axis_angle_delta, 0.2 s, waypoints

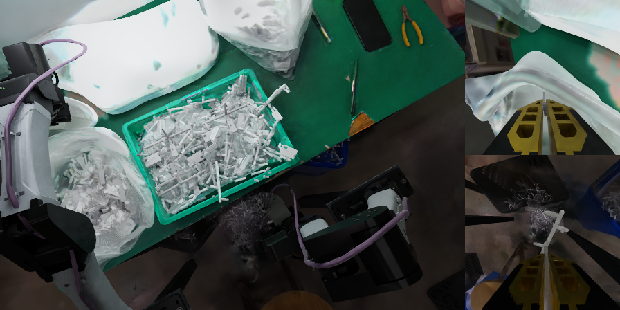R 43 -93 -149, 19 14 -97, 25 -96 -9, 4. L 552 304 68, 32 50 -81, -13 -82 -56, 4. Camera 152 0 749, 15 -8 -99, -48 -88 0

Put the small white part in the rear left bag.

right position: -0.2 0.7 -4.4; rotation: 0.22 0.82 0.54 2.9; gripper: 0.0
left position: 0.0 0.1 0.2; rotation: 0.42 -0.04 0.91 0.4; gripper: 0.0
